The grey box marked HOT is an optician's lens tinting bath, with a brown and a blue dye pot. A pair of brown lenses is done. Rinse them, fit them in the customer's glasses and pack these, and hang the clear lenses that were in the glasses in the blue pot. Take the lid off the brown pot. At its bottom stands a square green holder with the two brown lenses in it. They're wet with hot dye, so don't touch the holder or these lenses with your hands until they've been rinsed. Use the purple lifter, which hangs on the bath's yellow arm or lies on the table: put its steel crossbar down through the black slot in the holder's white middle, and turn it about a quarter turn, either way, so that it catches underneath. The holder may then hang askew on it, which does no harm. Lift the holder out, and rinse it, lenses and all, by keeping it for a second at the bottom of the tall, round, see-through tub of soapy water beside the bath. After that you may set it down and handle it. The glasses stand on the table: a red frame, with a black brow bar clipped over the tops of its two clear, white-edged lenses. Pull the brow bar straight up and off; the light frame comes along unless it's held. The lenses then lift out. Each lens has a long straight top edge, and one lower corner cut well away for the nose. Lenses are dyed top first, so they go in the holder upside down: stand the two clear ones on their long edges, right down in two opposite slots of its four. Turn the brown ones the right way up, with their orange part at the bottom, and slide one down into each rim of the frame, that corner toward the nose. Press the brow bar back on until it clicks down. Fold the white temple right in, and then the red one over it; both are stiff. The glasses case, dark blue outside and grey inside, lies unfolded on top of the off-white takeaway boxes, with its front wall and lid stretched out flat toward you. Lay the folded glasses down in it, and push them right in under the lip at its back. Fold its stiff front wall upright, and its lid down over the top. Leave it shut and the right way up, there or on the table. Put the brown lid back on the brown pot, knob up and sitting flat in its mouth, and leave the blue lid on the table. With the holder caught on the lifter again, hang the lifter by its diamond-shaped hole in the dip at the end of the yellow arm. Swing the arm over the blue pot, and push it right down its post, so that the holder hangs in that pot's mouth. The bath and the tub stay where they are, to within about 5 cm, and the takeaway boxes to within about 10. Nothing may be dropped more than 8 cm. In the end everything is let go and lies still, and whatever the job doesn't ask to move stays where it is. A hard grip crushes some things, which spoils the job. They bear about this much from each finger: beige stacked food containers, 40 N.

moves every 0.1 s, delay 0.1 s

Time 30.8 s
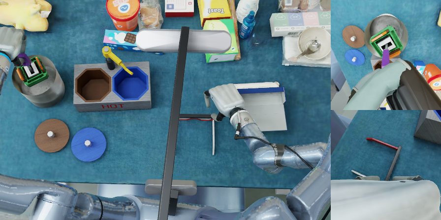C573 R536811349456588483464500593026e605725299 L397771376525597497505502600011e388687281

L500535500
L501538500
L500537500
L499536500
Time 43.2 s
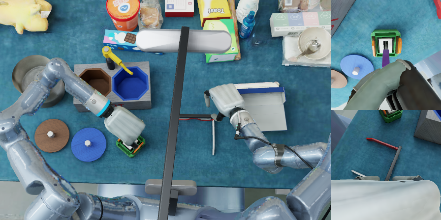C573 R536811349456588483464500593027e605725299 L469810328482597482572500430011e402742314

L494499491508502493493
L489501490510499492493
L488502492510498492493
L490500493510498493493
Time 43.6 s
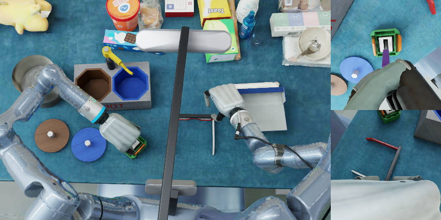C573 R536811349456588483464500593027e605725299 L467810323494600494569500428011e398743309

L491499494509498494493
L494498498507499495493
L495498500505499496493
L499495503503499498493
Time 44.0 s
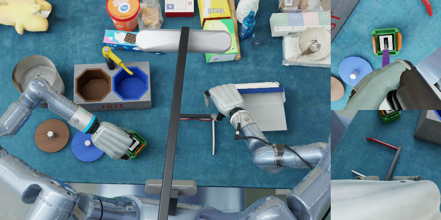C573 R536811349456588483464500593027e605725299 L465809321502600504570501429011e392744302

L500494504
L501489504
L499486502
L499490502
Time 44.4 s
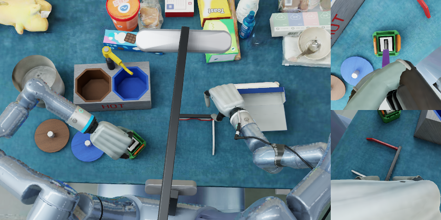C573 R536811349456588483464500593027e605725299 L465805321502600504570501429011e391743301

L499497502
hold
hold
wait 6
L502502503497500502493
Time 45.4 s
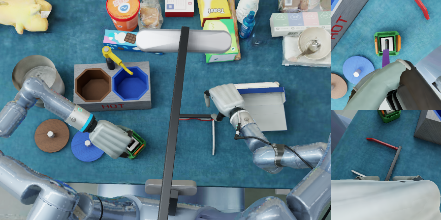C573 R536811349456588483464500593027e605725299 L465804322501600504571502430011e392741303

L505505507493500505493
L507506507492501506493
L508506506492501506493
L504505503495501504493
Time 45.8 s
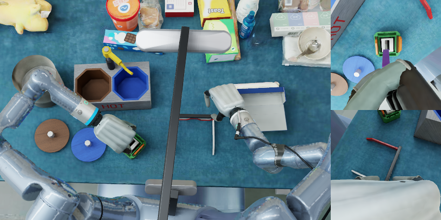C573 R536811349456588483464500593027e605725299 L467806325494600494571500430011e395741308

L503504503496501504493
L502506504495501505493
L503508504495501506493
L502510504496501506493
